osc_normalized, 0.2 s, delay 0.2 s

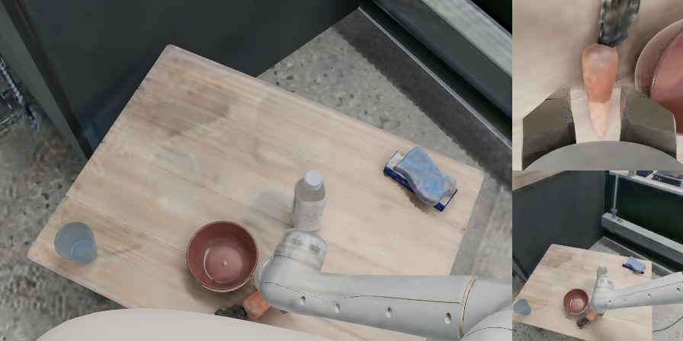R 423 0 34, 11 13 -98, 63 76 17, 49. Camera 105 -13 1272, 42 6 -90, 13 -99 0

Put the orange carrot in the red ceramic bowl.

[0.001, 0.004, -0.023, 0.000, 0.000, 0.000, 0.22]
